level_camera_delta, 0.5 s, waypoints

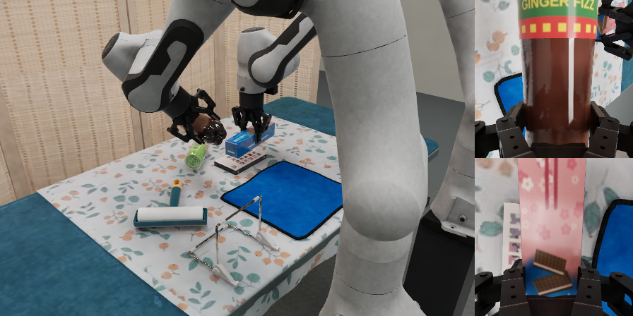R 41 569 1203, 0 100 0, 81 0 -59, 40. L -79 457 1007, 59 74 32, 60 -66 45, 59. Camera 662, 0 47 88, 100 0 0

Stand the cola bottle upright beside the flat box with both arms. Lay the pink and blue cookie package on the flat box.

R469546500500511500467 L508468477524519472460
